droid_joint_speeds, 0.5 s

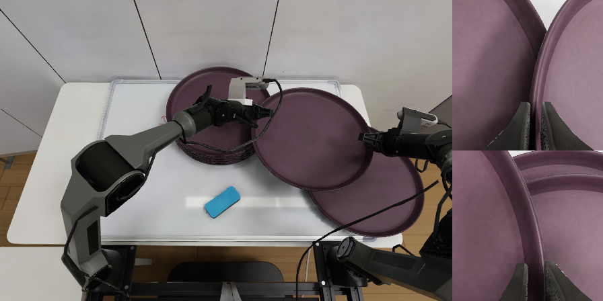R joints -33 83 -46 33 37 -44, 304 -423 144, 50 7 -86, -19 -96 -19, 10. L joints -42 122 -91 -16 20 -17, 412 -98 141, 43 -55 -71, -34 -83 44, 5. Camera -1 -2 761, 42 -1 -91, -2 -100 0

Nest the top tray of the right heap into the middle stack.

[0.73, -0.05, 0.04, -0.65, -0.28, 1.28, 1.00, 0.41, 0.00, -0.01, -0.71, 0.29, 1.01, 1.00]
